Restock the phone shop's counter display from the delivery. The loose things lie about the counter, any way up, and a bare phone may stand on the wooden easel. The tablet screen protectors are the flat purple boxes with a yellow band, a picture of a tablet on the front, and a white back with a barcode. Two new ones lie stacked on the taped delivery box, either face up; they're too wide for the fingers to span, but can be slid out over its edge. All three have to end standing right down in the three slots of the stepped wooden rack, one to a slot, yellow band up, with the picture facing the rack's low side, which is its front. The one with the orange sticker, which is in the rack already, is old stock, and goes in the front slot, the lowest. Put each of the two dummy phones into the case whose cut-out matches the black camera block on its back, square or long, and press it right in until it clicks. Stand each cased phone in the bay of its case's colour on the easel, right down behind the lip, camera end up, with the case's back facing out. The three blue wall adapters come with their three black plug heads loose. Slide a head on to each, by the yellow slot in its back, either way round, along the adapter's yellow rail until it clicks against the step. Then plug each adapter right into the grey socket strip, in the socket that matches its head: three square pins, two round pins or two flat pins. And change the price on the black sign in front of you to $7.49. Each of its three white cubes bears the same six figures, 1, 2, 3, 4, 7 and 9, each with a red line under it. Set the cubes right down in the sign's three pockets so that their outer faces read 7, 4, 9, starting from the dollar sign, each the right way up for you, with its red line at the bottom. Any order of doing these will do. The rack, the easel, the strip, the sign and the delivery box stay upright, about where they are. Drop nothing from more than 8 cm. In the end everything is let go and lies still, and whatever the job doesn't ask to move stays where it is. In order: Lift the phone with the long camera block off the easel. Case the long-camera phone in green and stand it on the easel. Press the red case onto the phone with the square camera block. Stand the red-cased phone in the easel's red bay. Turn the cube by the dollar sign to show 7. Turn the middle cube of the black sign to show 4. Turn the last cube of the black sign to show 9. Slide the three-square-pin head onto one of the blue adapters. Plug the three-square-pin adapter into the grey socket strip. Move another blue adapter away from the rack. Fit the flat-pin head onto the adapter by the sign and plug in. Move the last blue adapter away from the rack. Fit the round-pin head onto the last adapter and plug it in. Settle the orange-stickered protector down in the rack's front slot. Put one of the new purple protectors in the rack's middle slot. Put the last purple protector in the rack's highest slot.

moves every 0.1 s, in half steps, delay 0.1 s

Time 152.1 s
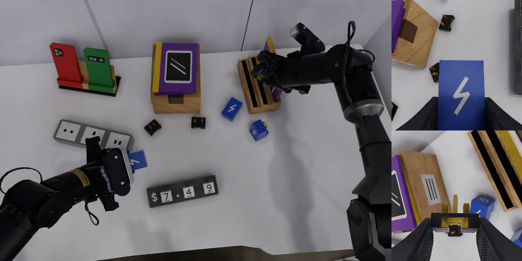C568 R536657346454580538575558469039 L464661296541576551525544414036

R384454410475528546490 L504474504508498495490
R384462410471526546490 L502474506508498497490
R386470410467526544490 L500478506506498496490
R386476410463524544490 L500486504
R386484412461524539490 L498494500
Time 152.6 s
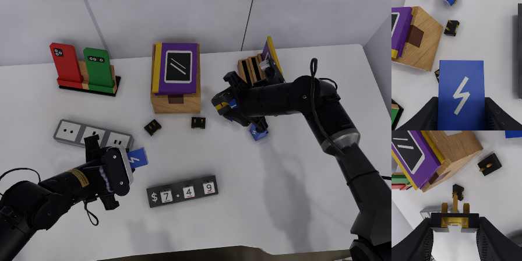C568 R512657326439575525551562441039 L464658297542573553526546415036

R388490412460524535490
R389496418460522531490
R393500423460520527490
R409492446473516520490
R424490465483514515490
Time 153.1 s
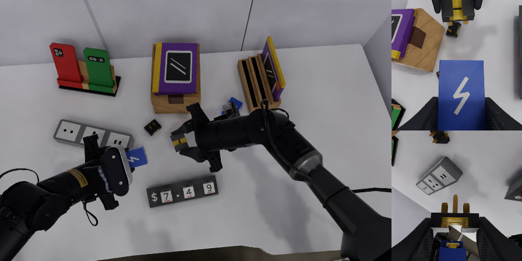C568 R489662306429570510533546418039 L464658297542573554527547416036

R451486487493510512490
R468480500501508510490
R484474505503506508490
R491472509505506508490
R493472510505506508490
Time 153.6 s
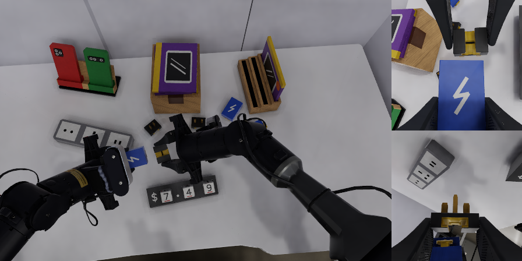C568 R481664301428569507530540413039 L464658297542573554527547416036

R493472510508504507490
R493472510508504507490
R493472510505504508490
R495474510506504506490
R498478506506502504490
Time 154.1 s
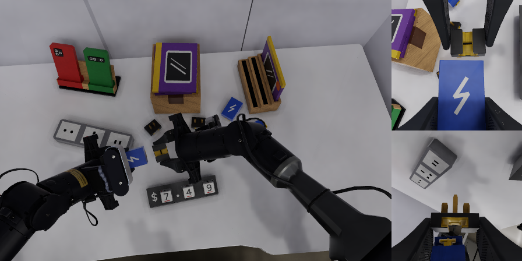C568 R480663302427568508528541413039 L464658297542573554527547416036

R500482504
R500488500
R500492498
hold
hold
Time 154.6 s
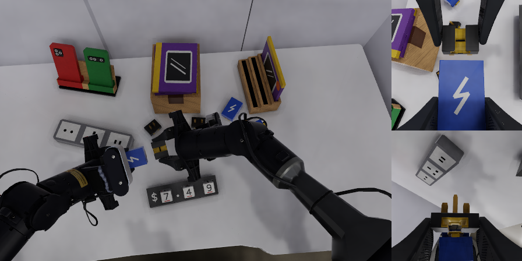C568 R480661303426567510527543414039 L464658297542573554527547416036

hold
hold
R502500498502500502490
R504498496504502504490
R504500496
R502502498
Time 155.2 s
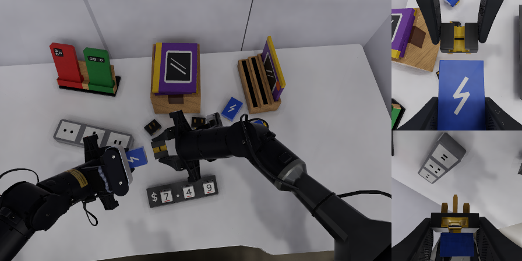C568 R480659303425565512525545414039 L464658297542573554527547416036

R500504498
R500506498
R502506498
R502506498
R496506498
R488504497
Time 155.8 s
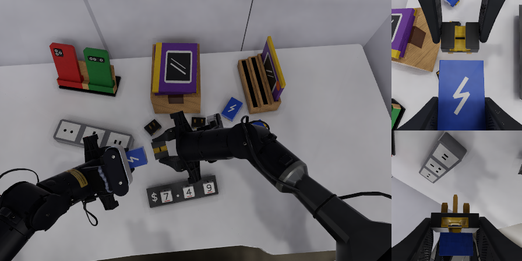C568 R480660302425565512525545414039 L464658297542573554527547416036

R484504497
R482504497
R486506499
R490506503
R496508506
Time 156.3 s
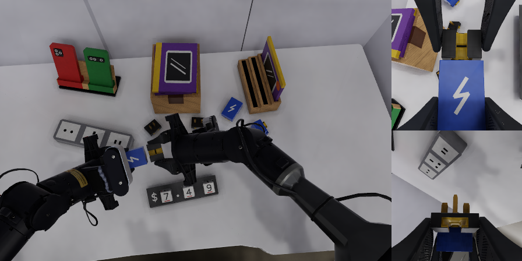C568 R478659301424564512525546415039 L464658297542573554527547416036

R498510506
R498510506
R498510506
R498508504
R500504502
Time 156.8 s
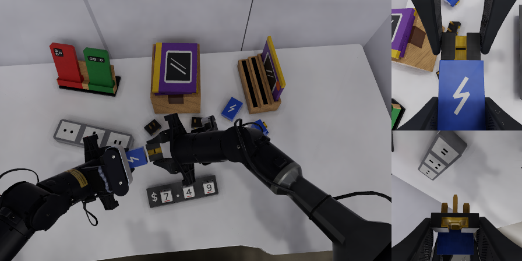C568 R477660301424564512525545414039 L464658297542573554527547416036

hold
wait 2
R512502503
R520502505
R524502504
R522502501
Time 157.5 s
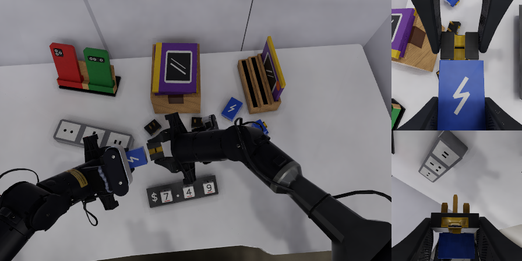C568 R478660302425565513525546415039 L464658297542573554527547416036

R514498495
R509494493
R507492490
R507492492
R507492492
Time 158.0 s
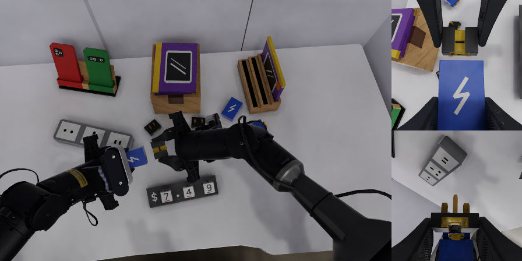C568 R480661303426565513525546415039 L464658297542573554527547416036

R504494494
R496498494
R488500495
R484500495
R480502497
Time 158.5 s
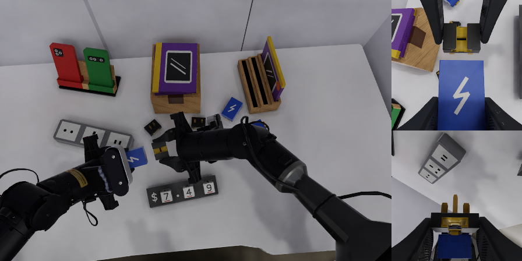C568 R480660302425565512525545415039 L464658297542573554527547416036

R478502499
R484502503
R488504505
R491506507
R493506508
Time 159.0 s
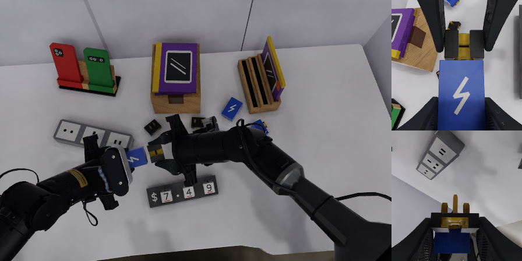C568 R478660300424564511525545414039 L464658297542573554527547416036

R493506508
R493506508
R495504508
R498504504
hold
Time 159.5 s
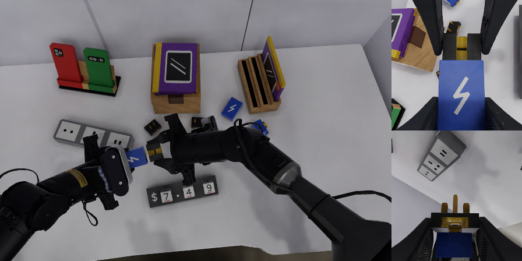C568 R477660301425565512525545414039 L464658297542573554527547416036

hold
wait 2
R498500500
R496500500
R494500500
R492500499
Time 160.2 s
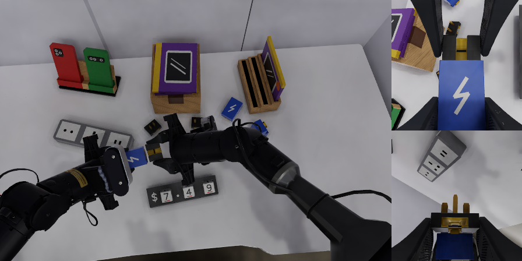C568 R477660301425565512525545414039 L464658297542573554527547416036

R492500497
R494500498
R492498497
R488498497
R486498497
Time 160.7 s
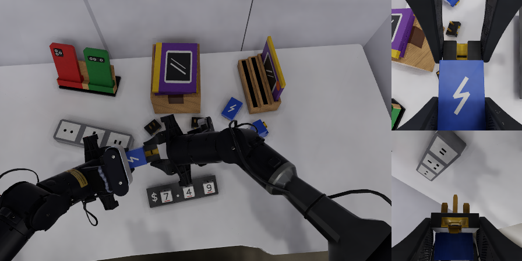C568 R475661301425565512525545414039 L464658297542573554527547416036

R484498497
R490500497
R494500500
hold
hold
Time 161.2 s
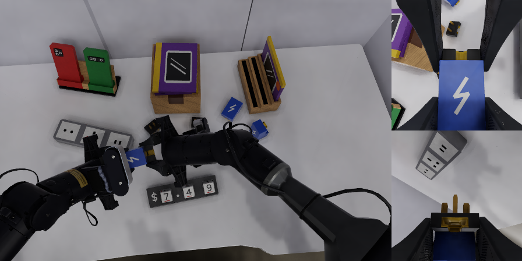C568 R473661300425565512525545414039 L464658297542573554527547416036

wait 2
R493498491498498502490 L508494503502500498490
R483496483496496504490 L514488503504502494490
R476494474494494504490 L518482505507502492490
R472494466494492504490 L524476508507502490490
R467492460492492505490 L528470508509502489490
R461492453490490505490 L531464510511502485490
R458490445490488505490 L537460511513502483490
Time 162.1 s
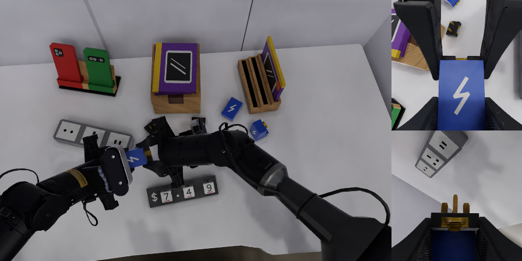C568 R471661300425565512526546415039 L464658297542573554527547416036

R456488441487488507490 L541454513513502481490
R450488433485486507490 L547448513515502479490
R445486426485484509490 L553444516518504477490
R447486426485484509490 L553444516518504477490
R451486429485484509490 L551444515518504477490
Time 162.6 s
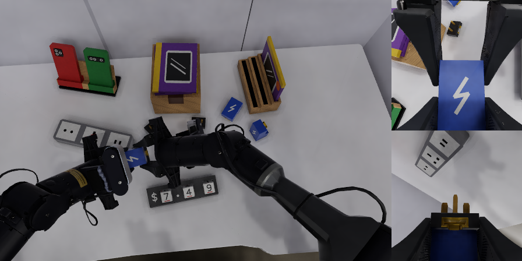C568 R470661300425564513525546415039 L464658297542573554527547416036

R453486429485484507490 L551444513518504477490
R453486429485484507490 L551444513516502477490
R464488443487488507490 L539458511513502483490
R473490456490492505490 L532468506509502487490
R478490466492492505490 L524474506507502490490
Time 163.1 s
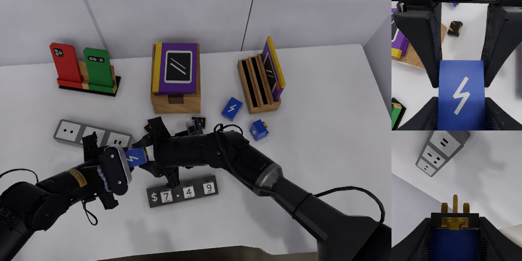C568 R469661300425564513525546415039 L464658297542572555528547416036

R480492469492494505490 L522476505507502490490
R484492475494494504490 L518482503504502494490
R487494479494496504490 L514486501
R491494483496498502490 L510490501502502496490
R495494488 L508494499500502498490
R497496492 L504498498500502500490
R500498496498500502490 L500502498498502502490
R502498498 L498504496
L498504496
L500504496
L500504496
L500504496
L500504496
L500504498
hold
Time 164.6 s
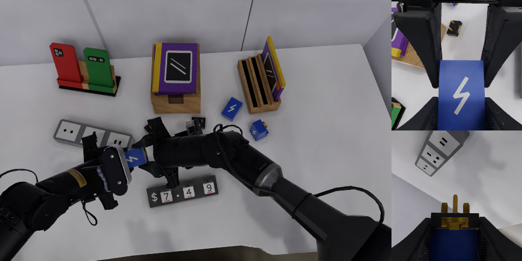C568 R469661300424564512525546415039 L463658297542573554528547416036

hold
hold
hold
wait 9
R493496491498498500490 L508492501502500498490
R485496479496494502490 L516484503504500494490
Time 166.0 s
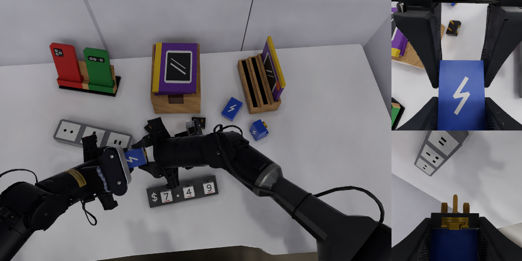C568 R469661299424564512525545414039 L463658297542573554527546416036

R482494473496492502490 L520478505507500492490
R478494468494490504490 L526472508509502491490
R473492460492490503490 L529466510511502487490
R467492454492488505490 L533460510513502485490
R462490445490486505490 L539454513515502483490
R456490437489482507490 L543448515515502479490
R453488429487482507490 L549444517518502477490
R447486422485480509490 L555440520520502475490
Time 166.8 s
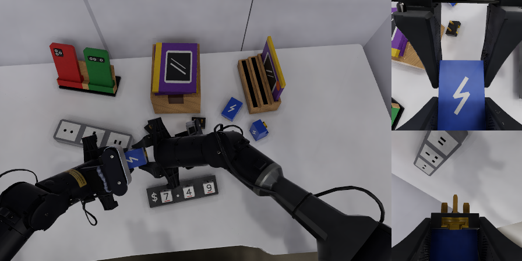C568 R469661299424564512525545414039 L464658297543573554527546416036

R447488422485480507490 L553440518520502475490
R447488422487480507490 L553440518518502475490
R447488422485480507490 L553442518518502477490
R447488422485480507490 L553442518518502477490
R458490439490484505490 L539454513513500481490
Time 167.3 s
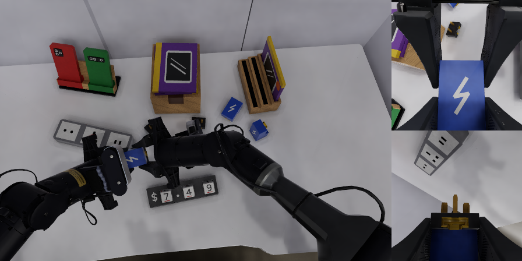C568 R469661300424564511525545415039 L464658297543573554527546416036

R467492454492488503490 L529464510511500487490
R472492464494490504490 L523472510509500489490
R474492466494490504490 L522474507509500491490
R480494473496492504490 L516480507507500492490
R483496479496494502490 L512484505504500494490
R485496485 L510488505504500496490
R489496489498496502490 L506492502502500498490
R490498493500498500490 L504496502
R494498498 L500500500500500500490
R496500502 L496502500500500502490
R496500502500500500490 L496502500
R496500502 L496502500
R494500500 L496502500
R496498500
R496498502
R496500502
R496498502
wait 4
R493498489498496502490 L508494501502500498490
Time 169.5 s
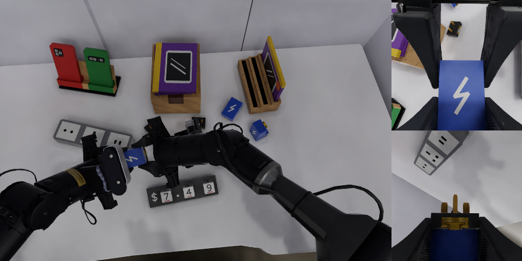C568 R469661300424564511526545415039 L463658297543573554527546416036

R485496479496494502490 L516486503504500494490
R482496471496492504490 L520480505505500492490
R476494462494490504490 L526474506507502488490
R473494456494488506490 L530468508509502487490
R467492448492486505490 L535462510511502485490
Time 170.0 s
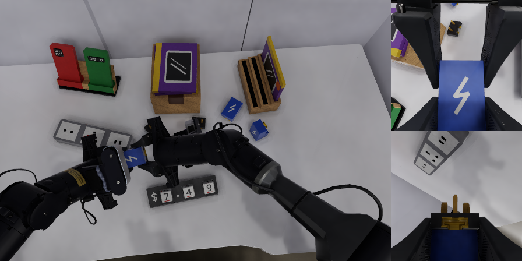C568 R469661300424564511526545415039 L463658297543573554527547416036

R462490439489484507490 L539458511513502483490
R458488433487482509490 L545454513513500479490
R453488425485480509490 L549448515516500477490
R450486416483478509490 L555442518518502475490
R449486418485478509490 L553442518518502475490
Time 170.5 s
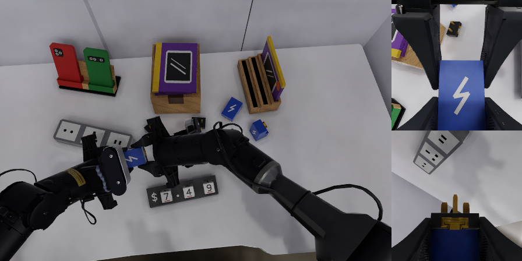C568 R469661300424564510527545415039 L463658297543573554527547416036

R451486419485480509490 L553442516518502475490
R451486419485480509490 L553442516518502477490
R451486419485480509490 L553444516516500477490
R462490437487484507490 L541456513513500481490
R471492452492488505490 L531466510511500487490
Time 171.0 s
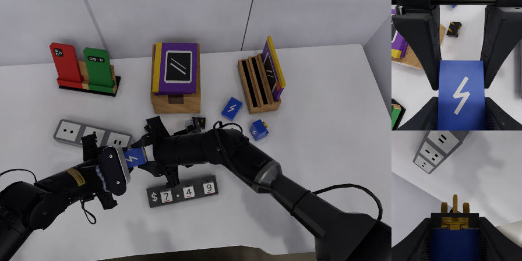C568 R469661300424564510527545415039 L463658297543572554527547416036

R476492462494490506490 L524472508509500489490
R478492464494492506490 L524474508507500488490
R482494471494494504490 L518480507507500492490
R485496479496494504490 L514484505504500494490
R489496483496496504490 L512488505502500494490
R491496487 L508492503
R495498492498498502490 L506494502502500498490
R496498496 L502498500500500500490
R500498500500500502490 L500502500
R500498502
